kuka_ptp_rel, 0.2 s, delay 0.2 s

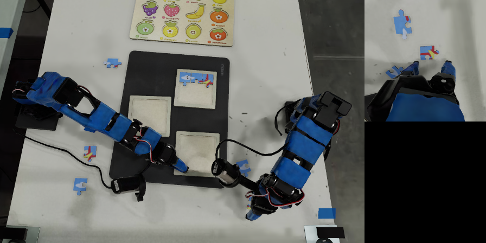R joints -58 16 -3 75 16, -211 -202 47, -2 2 -100, -96 29 2, 47. L joints 22 53 -17 -6 3, -152 -40 28, -33 -80 -50, 19 46 -87, 2. Camera -266 -31 681, 33 1 -94, 7 -100 2

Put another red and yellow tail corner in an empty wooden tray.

R: PTP_REL {A1 0.03, A2 0.89, A3 1.15, A4 -2.08, A5 0.21}
R: GRIP(45.8)
L: GRIP(1.4)
